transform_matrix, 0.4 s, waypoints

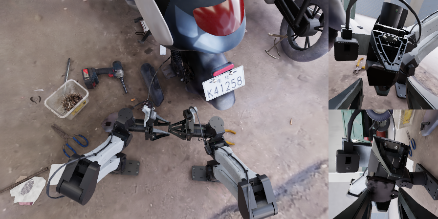R 145 -10 207, 1 100 0, -1 0 -100, 36. L 147 10 203, -2 -100 -2, -96 1 27, 56. Camera -149 18 952, 46 1 -89, 7 -100 2
right matrix: 1.000 -0.013 0.007 0.145 -0.007 -0.001 1.000 -0.010 -0.013 -1.000 -0.001 0.207; gripper: 0.036
left matrix: 0.273 -0.962 -0.016 0.147 -0.021 0.011 -1.000 0.010 0.962 0.273 -0.017 0.203; gripper: 0.056

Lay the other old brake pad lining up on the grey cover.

right gripper: 0.030
left matrix: 0.248 -0.969 0.004 0.152 -0.011 -0.007 -1.000 0.006 0.969 0.248 -0.012 0.211; gripper: 0.050
